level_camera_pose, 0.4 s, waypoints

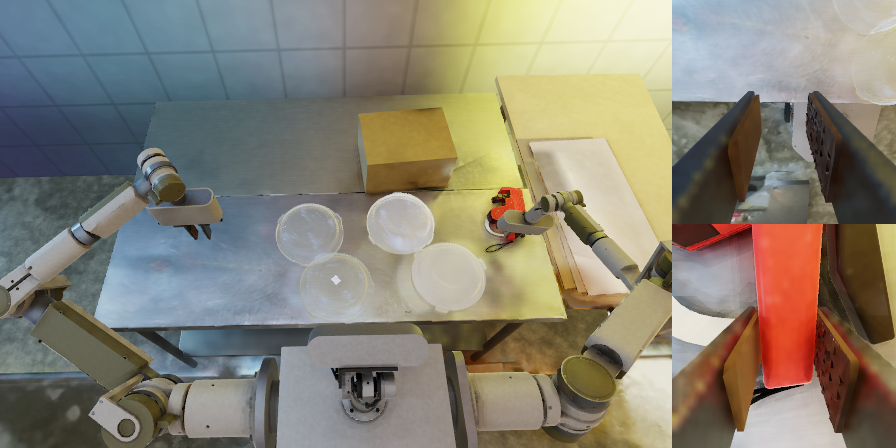R 596 1290 707, 3 98 21, 99 0 -15, 26. L -355 909 508, 1 100 3, 100 -1 4, 26. Camera 1317, -1 86 50, 100 2 0
R649823427503598521599500485026 L411727377501600503600499504026

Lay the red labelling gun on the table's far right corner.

R649823427503598520599500484038 L411727377501600503600499504024
